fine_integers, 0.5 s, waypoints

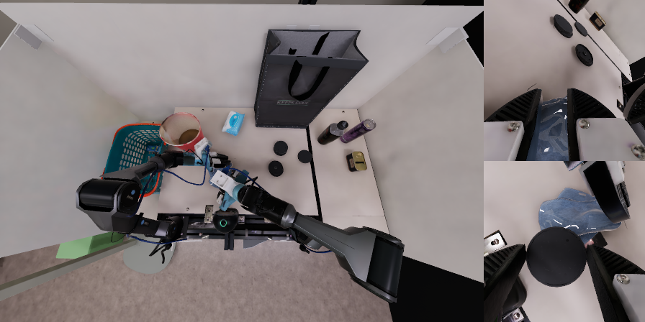R 174 40 100, 24 41 -88, 85 -53 -1, 73. L 297 50 59, 10 -89 -44, -71 -37 59, 28. Camera 110 -25 690, 28 0 -96, 1 -100 0
17356,3957,10046,-24698,-13722,-6153,7342,29659,5016,5908,19376,-7509,6007,2763

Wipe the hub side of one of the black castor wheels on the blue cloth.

17339,-3295,12303,-25466,-14143,-4894,5498,29882,5551,9729,19463,-7726,5926,2570
